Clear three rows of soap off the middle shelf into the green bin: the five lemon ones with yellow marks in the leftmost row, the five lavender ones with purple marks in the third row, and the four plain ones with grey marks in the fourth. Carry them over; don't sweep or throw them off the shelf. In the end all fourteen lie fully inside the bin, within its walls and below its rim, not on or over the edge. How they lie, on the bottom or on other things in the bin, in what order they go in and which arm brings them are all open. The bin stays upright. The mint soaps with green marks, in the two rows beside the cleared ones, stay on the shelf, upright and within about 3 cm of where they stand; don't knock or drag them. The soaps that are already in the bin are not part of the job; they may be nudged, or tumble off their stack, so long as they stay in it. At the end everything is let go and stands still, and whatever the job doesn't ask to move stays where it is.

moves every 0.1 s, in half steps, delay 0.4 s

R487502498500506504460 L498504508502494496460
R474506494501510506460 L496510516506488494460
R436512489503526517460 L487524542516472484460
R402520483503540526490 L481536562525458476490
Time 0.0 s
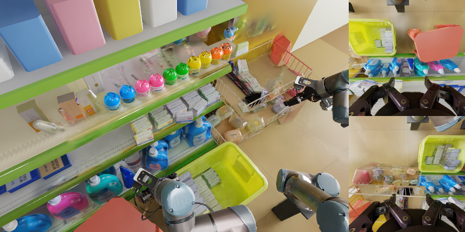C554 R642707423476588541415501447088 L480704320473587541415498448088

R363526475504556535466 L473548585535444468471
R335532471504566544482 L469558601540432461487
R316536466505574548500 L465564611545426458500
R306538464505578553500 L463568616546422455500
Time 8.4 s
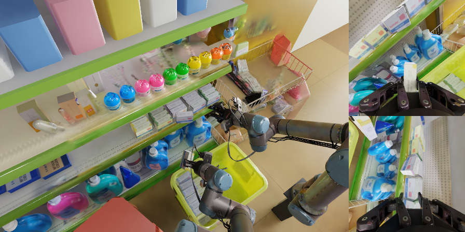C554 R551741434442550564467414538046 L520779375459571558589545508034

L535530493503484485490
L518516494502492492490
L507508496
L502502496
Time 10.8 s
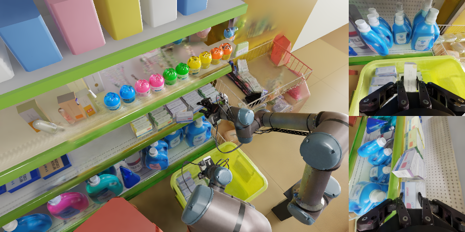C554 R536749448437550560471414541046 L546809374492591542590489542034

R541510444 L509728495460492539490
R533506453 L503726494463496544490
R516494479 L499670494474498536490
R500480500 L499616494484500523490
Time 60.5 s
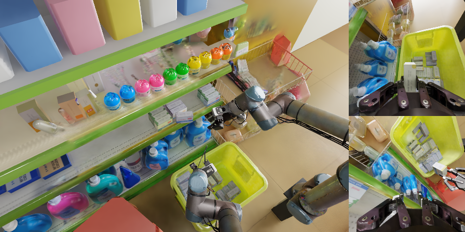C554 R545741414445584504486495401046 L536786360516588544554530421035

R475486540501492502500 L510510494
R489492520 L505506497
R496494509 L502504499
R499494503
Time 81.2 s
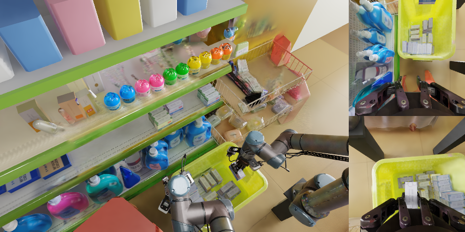C554 R593806371496599486409490459035 L494771333486597521551525418046

R515668489498494497490
R508614491
R507564492
R504532495
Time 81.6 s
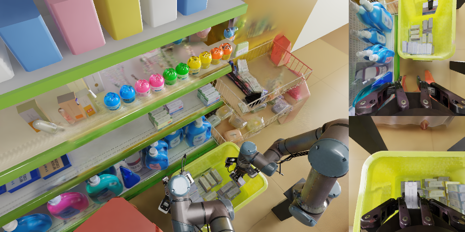C554 R598832368504599484414495450035 L494771333486597521551525418046

R502514496500500500514
R502506499500500500511
R502486499500500500511
R502468499500500500511
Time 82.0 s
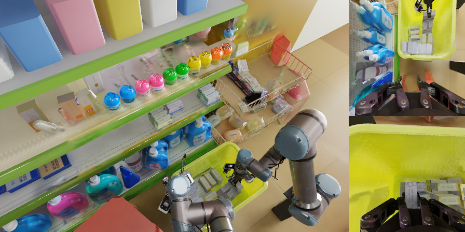C554 R600848367505598483414495449035 L494771333486597521551525418046

R502418499500500500511
R500374500
R485328506501508506500
R471296514503516512500
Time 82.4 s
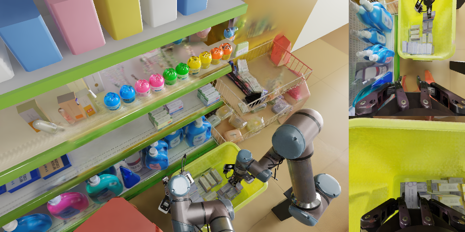C554 R600849367505598483414495448041 L494771333486597521551525418046

R439286531505534525500
R413284546509550536500
R388298558511564547500
R371310568512572553500
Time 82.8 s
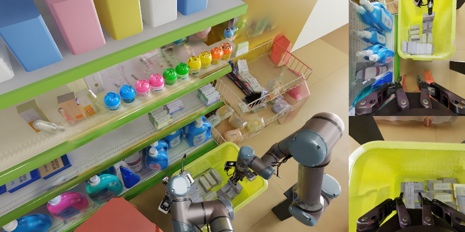C554 R599837367504599483414495449046 L494771333486597521551525418046

R359322575514578556500
R354328580515580561500
R351330582516582563500
R349330583516584563500
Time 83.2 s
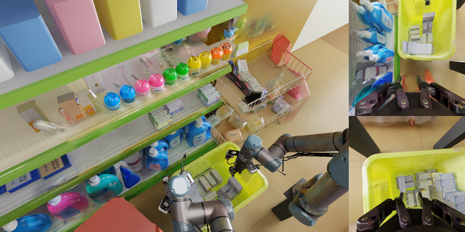C554 R589812372488599487408485465046 L494771333486597521551525418046

R348330581516584563500
R348330581514584564500
R350332580514584564500
R350332580515582565500
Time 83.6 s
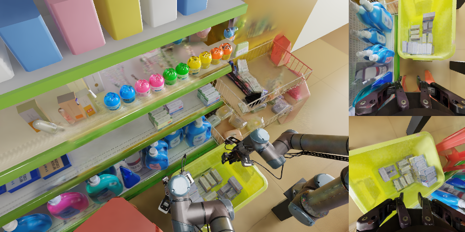C554 R572792382463593502407463495046 L494771333486597521551525418046

R349332583515582565500
R348332586515582565500
R347344603515576561500
R344356618513572555500
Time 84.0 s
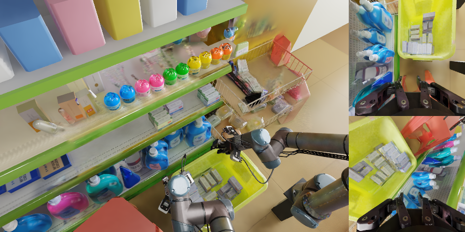C554 R554772392445580525423440522046 L494771333486597521551525418046

R352386632509556543500
R361412643507542533500
R390442626503526521500
R417464604503516512500
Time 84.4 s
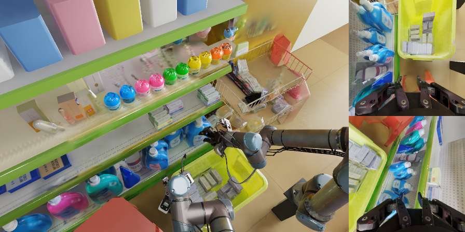C554 R535753404440562550451422539046 L494771333486597521551525418046

R449480571501508506500
R471488545
R486492524
R495494512
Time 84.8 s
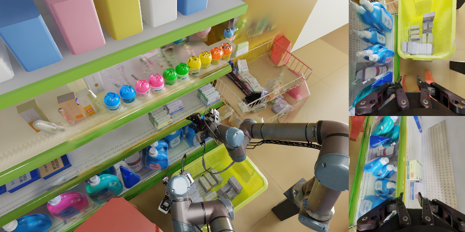C554 R518742420442551563472415544046 L494771333486597521551525418046

R499494505
R502494503
R501496502
R503496501
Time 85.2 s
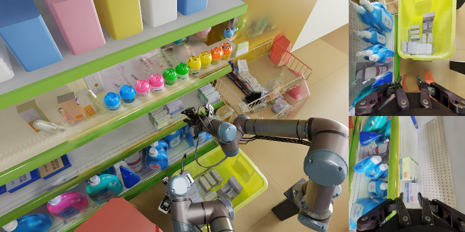C554 R513741426443550565475414544046 L494771333486597521551525418046

R502496499
R502496499
hold
hold
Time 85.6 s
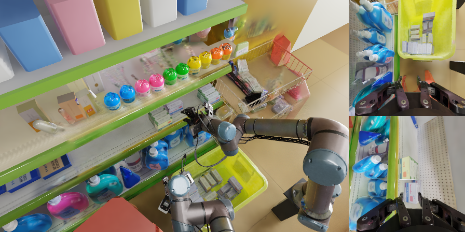C554 R513741427443550565475414544046 L494771333486597521551525418046

hold
hold
hold
hold
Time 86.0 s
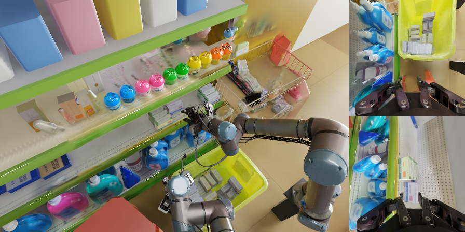C554 R513740427443550565475414544046 L494771333486597521551525418046

hold
R474516543
R448532586
R431544616
R423554630
R438556608
R455556582
R474544547
R489532520
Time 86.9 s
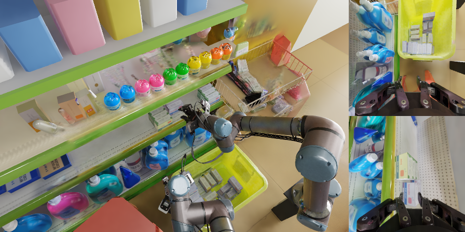C554 R508743435443550565475414544046 L494771333486597521551525418046

R506514490
R519506468
R532508447
R540512433
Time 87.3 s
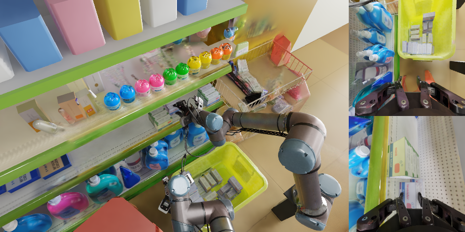C554 R502749445443550565475414544046 L494771333486597521551525418046

R534510439
R528508449
R514496476
R500482500
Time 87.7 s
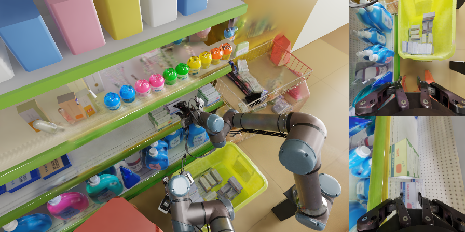C554 R504749443442549565476413544046 L494771333486597521551525418046

R488476519
R480472533
R481482534
R483498531
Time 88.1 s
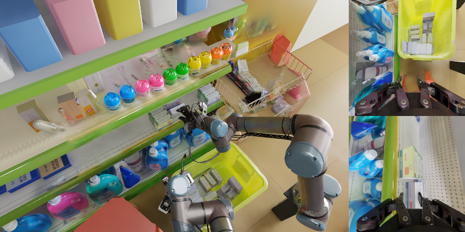C554 R507750437443550565475414544046 L494771333486597521551525418046

R493514516
R500526500
R505528493500500500460
R507528489500500500460
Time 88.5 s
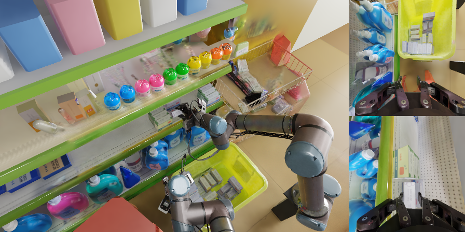C554 R506747439443550565475414544046 L494771333486597521551525418046

R506520490500500500460
R502512492
R504494491500500500462
R505478488500500500465
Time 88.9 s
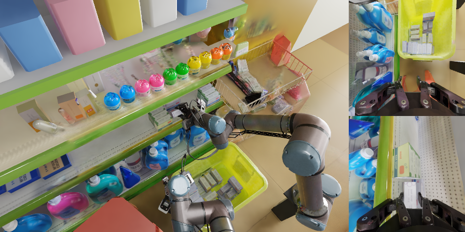C554 R505749441443550565475414544046 L494771333486597521551525418046

R523454459500500500465
R540432430500500500466
R568438389
R590450356
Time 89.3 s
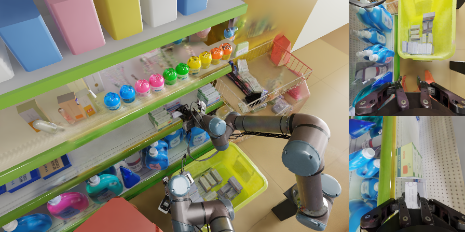C554 R506751440443550565475414544035 L494771333486597521551525418046

R608478336499492494490
R621500326497484488490
R629536335494466473490
R633564347491450464490
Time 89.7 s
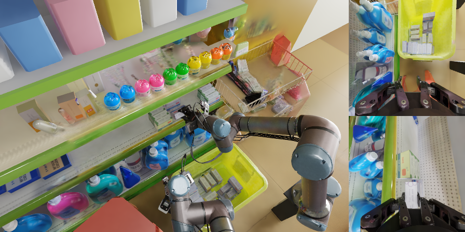C554 R510745432443550565475414544035 L494771333486597521551525418046

R630590365489438453490
R628606382486430448490
R624614391486426444490
R623618397485424442490
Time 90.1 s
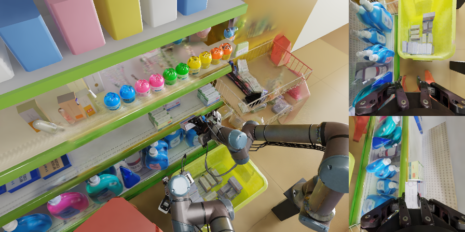C554 R524744412441554561468416543035 L494771333486597521551525418046

R620620400485422442490
R621620402485422442490
R619620403483422443490
R620618405483422443490
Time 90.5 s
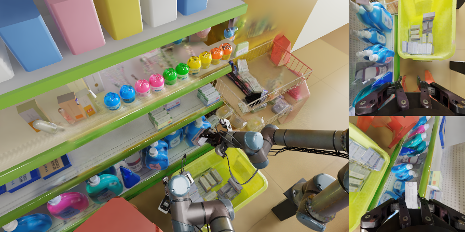C554 R539756397440569541440428535035 L494771333486597521551525418046

R620618405482422441490
R623618405484422440490
R616612409484424445490
R613604416485428446490
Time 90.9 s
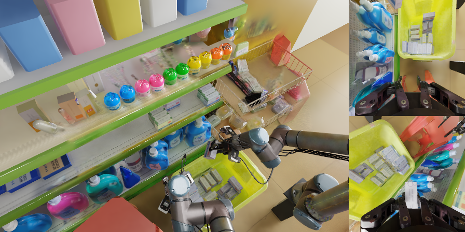C554 R554771386451585518416448515035 L494771333486597521551525418046

R590584432487442457490
R570566445490454467490
R546542464494470478490
R527526479497482488490
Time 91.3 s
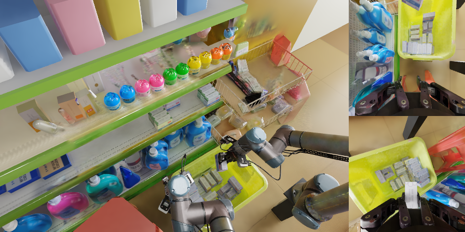C554 R568785375470595499405470488035 L494771333486597521551525418046

R516514488498490492490
R508508493498496497490
R504504495
hold
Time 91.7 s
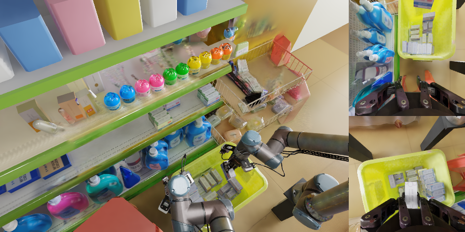C554 R577794368486599490406484470035 L494771333486597521551525418046

hold
hold
hold
hold
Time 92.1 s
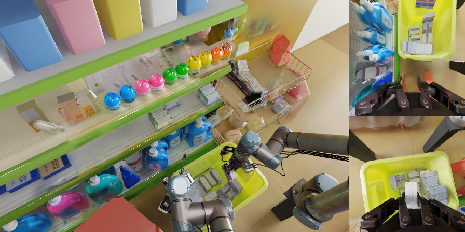C554 R579795367489599489407486467035 L494771333486597521551525418046

hold
R505514497501496497490
R510528494500492493490
R527570482498482485490
R540606472497474479490
R550650466496468472490
R556680461495464471490
R548704467495470475490
R539718475496476481490
